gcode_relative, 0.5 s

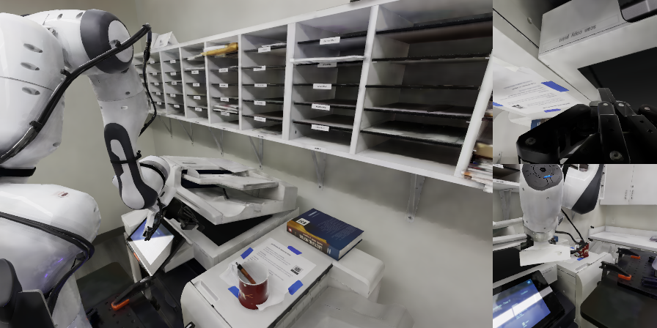R 461 184 93, 57 -40 -72, 57 82 0, 0. Camera 11 -460 616, 70 63 -34, 67 -74 -1

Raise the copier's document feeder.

G91 G1 X1.6 Y-0.6 Z9.2 A0.0 B0.0 C0.0 S0.2
